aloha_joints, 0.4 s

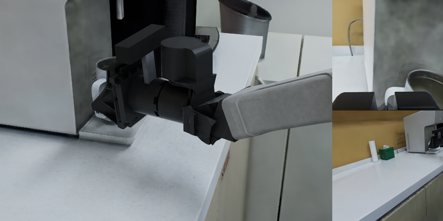R joints -28 151 122 25 -10 -6, 659 -321 66, 95 -31 -5, -30 -95 9, 2. Camera 342 378 435, 25 -86 -44, -96 -28 0
[-0.487, 2.627, 2.129, 0.443, -0.174, -0.106, 0.02]

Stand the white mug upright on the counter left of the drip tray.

[-0.487, 2.596, 2.180, 0.388, -0.174, -0.110, 0.00]
